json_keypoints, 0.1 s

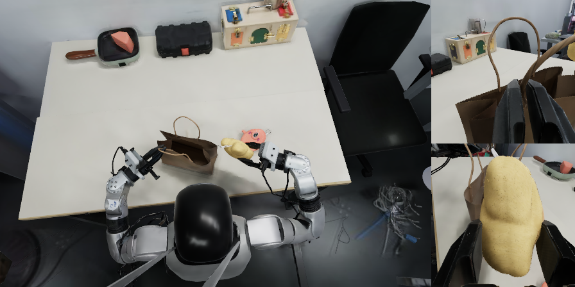R 240 -119 208, 40 90 -19, 91 -39 10, 38. L 275 126 199, 60 -80 6, -80 -60 0, 4. Camera -38 -23 976, 38 -2 -93, -8 -100 -1
{"right": {"points": [191.4, -226.7, 230.1, 213.0, -107.8, 204.8, 266.4, -130.5, 210.9]}, "left": {"points": [202.5, 221.8, 191.5, 265.0, 119.0, 199.3, 284.3, 133.5, 199.2]}}

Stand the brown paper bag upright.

{"right": {"points": [197.9, -196.4, 222.6, 209.4, -73.7, 219.1, 263.2, -92.0, 215.6]}, "left": {"points": [202.6, 221.9, 191.6, 266.7, 120.3, 199.3, 282.7, 132.3, 199.2]}}
